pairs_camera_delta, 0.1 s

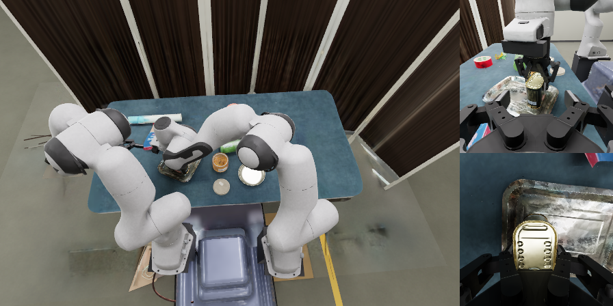R -263 48 1211, -1 50 87, 31 -82 48, 51. L -416 10 1124, 94 13 31, 4 87 -49, 85. Camera 1161, 2 -48 -88

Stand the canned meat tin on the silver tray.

R: position x=-10 y=-5 z=+5 rotation rx=+1.0 ry=+0.2 rz=+1.8 grip=-40 | L: rotation rx=+0.1 ry=+0.0 rz=+0.0 grip=+1
